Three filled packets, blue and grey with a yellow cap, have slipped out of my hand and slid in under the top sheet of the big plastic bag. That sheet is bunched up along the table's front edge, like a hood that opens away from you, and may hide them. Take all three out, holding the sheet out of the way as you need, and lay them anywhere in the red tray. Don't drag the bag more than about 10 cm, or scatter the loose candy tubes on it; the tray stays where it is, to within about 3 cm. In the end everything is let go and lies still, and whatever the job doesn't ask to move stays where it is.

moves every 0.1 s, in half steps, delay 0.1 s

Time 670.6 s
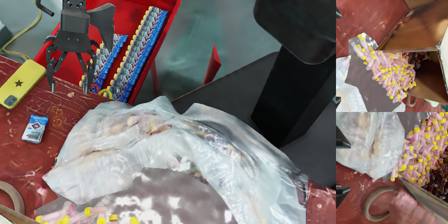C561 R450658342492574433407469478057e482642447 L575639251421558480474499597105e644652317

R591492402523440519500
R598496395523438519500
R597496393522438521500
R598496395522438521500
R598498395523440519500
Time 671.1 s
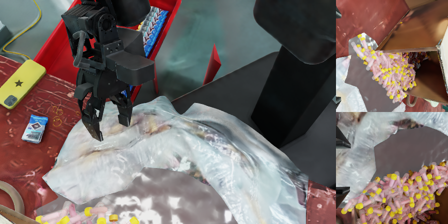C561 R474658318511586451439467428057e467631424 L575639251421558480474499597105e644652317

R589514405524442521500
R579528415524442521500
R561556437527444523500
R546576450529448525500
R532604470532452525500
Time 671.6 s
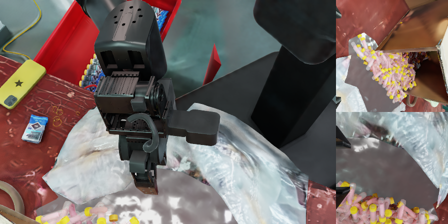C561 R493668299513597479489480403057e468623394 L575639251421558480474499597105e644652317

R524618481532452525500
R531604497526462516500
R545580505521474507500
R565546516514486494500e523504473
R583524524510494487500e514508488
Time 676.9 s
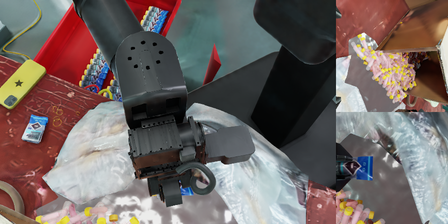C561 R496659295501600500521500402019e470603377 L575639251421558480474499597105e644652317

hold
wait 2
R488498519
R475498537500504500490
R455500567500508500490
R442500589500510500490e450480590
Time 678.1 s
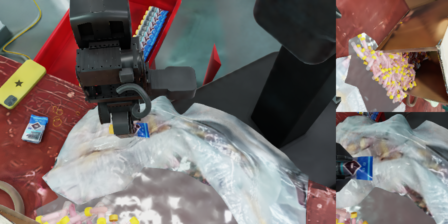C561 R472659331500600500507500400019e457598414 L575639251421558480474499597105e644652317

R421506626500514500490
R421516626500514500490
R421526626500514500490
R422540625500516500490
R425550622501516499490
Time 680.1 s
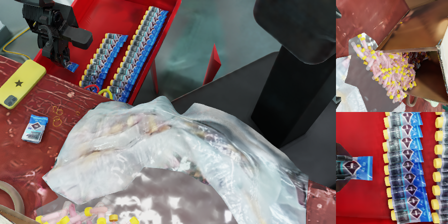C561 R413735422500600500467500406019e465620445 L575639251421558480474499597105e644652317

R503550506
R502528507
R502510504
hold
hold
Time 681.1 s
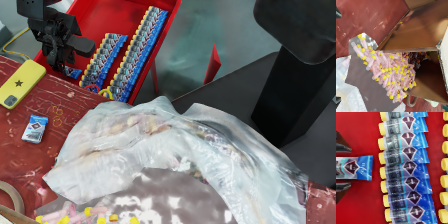C561 R413741423500600501467501406054e465626438 L575639251421558480474499597105e644652317

R500480500
R499462499
R503426489497496500500
R505400480497492500500
R517380453496490502500
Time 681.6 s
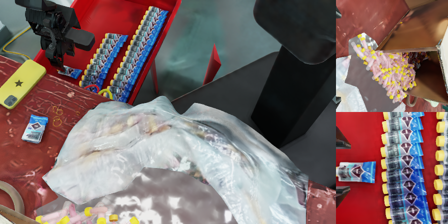C561 R415729423501600503469503405056e465617448 L575639251421558480474499597105e644652317

R531374430494490503500
R549380408493488502500
R555390403494486500500
R557394400494486500500
R556394401496488502500
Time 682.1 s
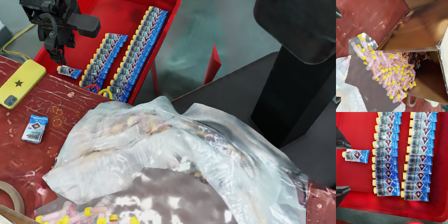C561 R426701405501600502478502402056e467604460 L575639251421558480474499597105e644652317

R557394403496488502500
R559394401496486502500
R559400401497486503500
R563406394496486502500e482508469
R570416390497484500500e476516452
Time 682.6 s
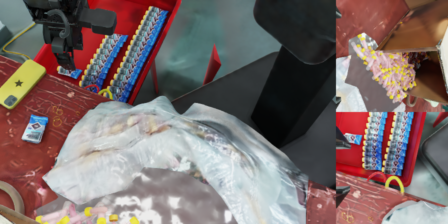C561 R440677382500600502488502401056e465601457 L575639251421558480474499597105e644652317

R575426387497486500500
R580440382497484500500
R578444378497484500500
R580458380497484500500
R581466378497484500500
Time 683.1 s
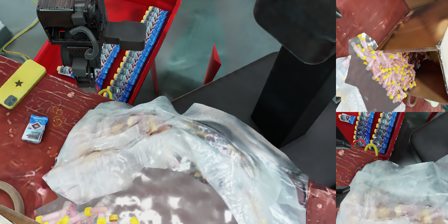C561 R459663353500600501499501400056e459605437 L575639251421558480474499597105e644652317

R582478377497486500500
R582486377499486501500
R582494379500486500500
R582494379500486500500e516480365
R581498381500486500500e527472365
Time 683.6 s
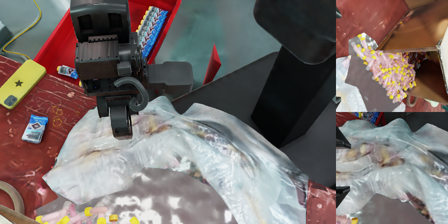C561 R480660323501600500511500401056e459607406 L575639251421558480474499597105e644652317

R578500381500486503500
R570526395501490501500
R563548408500490500500
R543584438500494500500e545520433
R530608460503496500500e540532453
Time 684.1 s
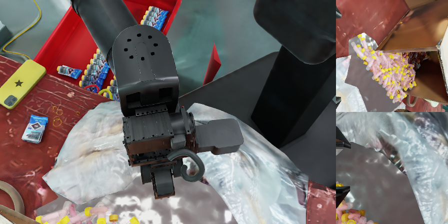C561 R496669297500600498520498402056e468608381 L575639251421558480474499597105e644652317

R511614494
R506606511
R497578544506502500500
R491554567508504500500
R486526584508504500500
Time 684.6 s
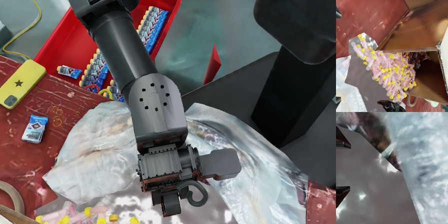C561 R496690302499600502519502402056e471615381 L575639251421558480474499597105e644652317

R485510591510504501500
R485502594510504501500
R485502594510504501500e469504570
R485502594510506501500e472502570
R489502592508506500500
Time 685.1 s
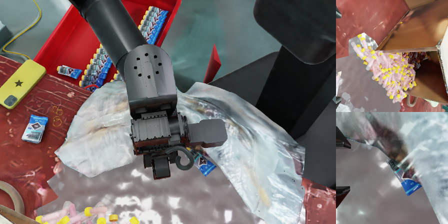C561 R491692324498599511514511402056e464616395 L575639251421558480474499597105e644652317

R490500574506504500500
R493500557506502500500
R498500528
R500500511
hold
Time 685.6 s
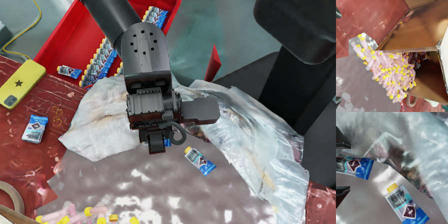C561 R490692335498599514512514402056e461615404 L575639251421558480474499597105e644652317

hold
hold
hold
hold
hold
hold
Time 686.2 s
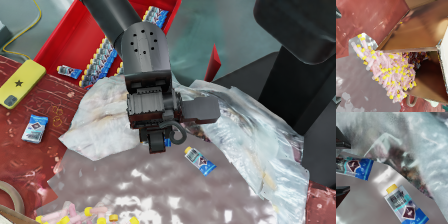C561 R490692336498599514512514402056e461615403 L575639251421558480474499597105e644652317

hold
R502500483504500501500
R506500467507502501500
R513502437511502503500
R514504422517504502500
R517508413517502502500e554488383
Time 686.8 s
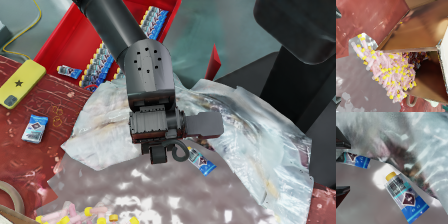C561 R492693326497597524510524404056e466616392 L575639251421558480474499597105e644652317

R515514415517504502500e564488387
R507514435513502504500
R505512455510502501500
R502508477506502500500
R503504491
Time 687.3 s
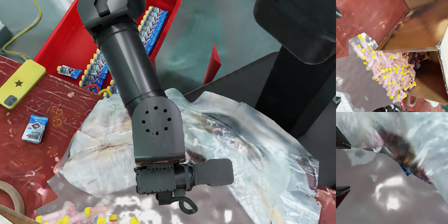C561 R494695312497594534508534406056e477615373 L575639251421558480474499597105e644652317

R503502500
R504502501
R504502501
R503502500
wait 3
R504498484494496500500
R508498469487494499500
R510496449477492498500
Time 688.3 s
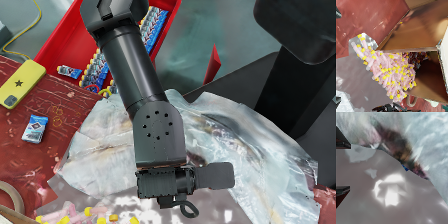C561 R495696310497595530511531405056e478615372 L575639251421558480474499597105e644652317

R510492438473490496500
R509492447479490496500
R505494460484494499500
R501498479492498500500
R501498493
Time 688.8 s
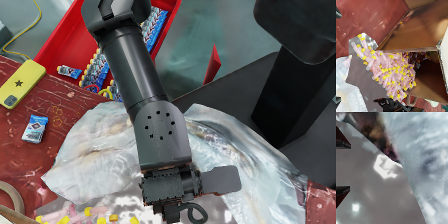C561 R497695299497599514517515403056e479615371 L575639251421558480474499597105e644652317

hold
hold
hold
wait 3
R496502518508504500500
R494504535517508502500
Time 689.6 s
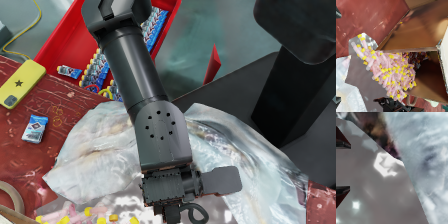C561 R497694300497599516516516403056e479615371 L575639251421558480474499597105e644652317

R488506555524510504500
R487510571530512504500
R485508577521508504500
R485506577511504503500
R483502578
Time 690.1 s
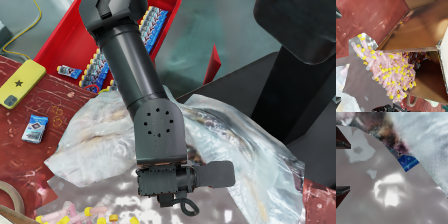C561 R494696316497594534508534406056e475615375 L575639251421558480474499597105e644652317

R483500575
R485500577e456476555
R485500577e459472555
R484498563
R488498547
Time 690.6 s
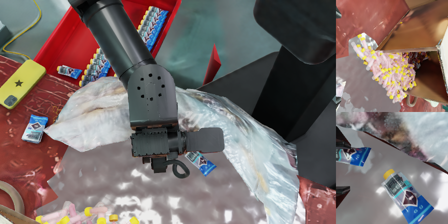C561 R490696334497594534508534406056e466612387 L575639251421558480474499597105e644652317

R496500524
R496500510
hold
hold
hold
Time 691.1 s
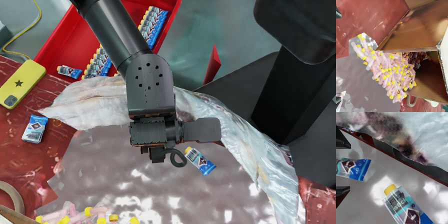C561 R490696336497594534508534406056e464611391 L575639251421558480474499597105e644652317

hold
hold
hold
hold
hold
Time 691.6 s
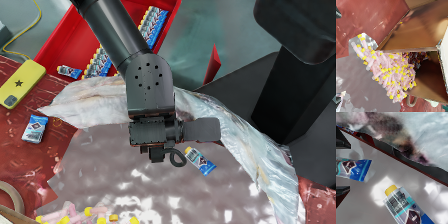C561 R490696337497594534508535407056e463611392 L575639251421558480474499597105e644652317

hold
R500504500490506499500
R501506501482512499500
R503508506479514499500
R506508506479514499500
R506504506489508497500
R506500503
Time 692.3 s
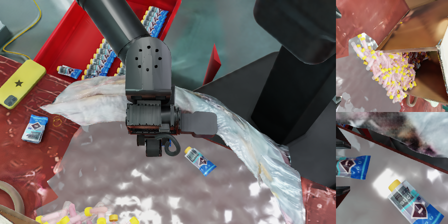C561 R489698337499598520498520402056e461613399 L575639251421558480474499597105e644652317

hold
hold
hold
hold
hold
R501502499500500500460
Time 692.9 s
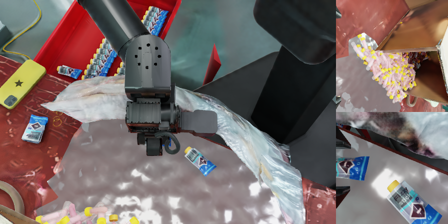C561 R490697337500598519498519402056e461613400 L575639251421558480474499597105e644652317

R500502500500500500460
R500502500500500500465
R500502500500500500484
R500502500500500500490
R500500500500500500490
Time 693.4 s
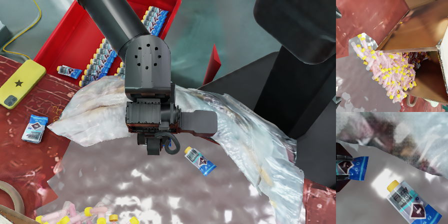C561 R490698337500598519498519402020e461613399 L575639251421558480474499597105e644652317

R503488486500500500490
R505478472
R509474442494494500490
R511476419490490502490
R515482404487486499490
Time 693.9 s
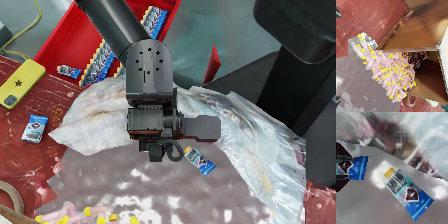C561 R492694328499599517502517401020e464612393 L575639251421558480474499597105e644652317

R518488395486484497490
R516490394484486499490
R516490394486486500490
R515488401487486499490
R514484408487486499490e541512451
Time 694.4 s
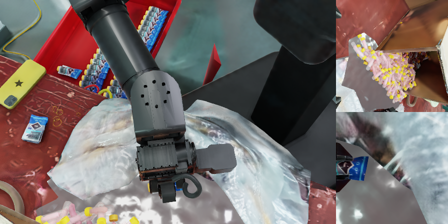C561 R497692302500600505517505402020e471612379 L575639251421558480474499597105e644652317

R507462435492492500490e525502468
R509446462496496499490
R502412480
R498386490
R497382492
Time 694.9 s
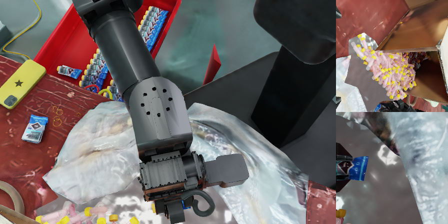C561 R499676293500600502521502402020e474608373 L575639251421558480474499597105e644652317

R496392493
R496422496
R496444496
R497472500
R499486499
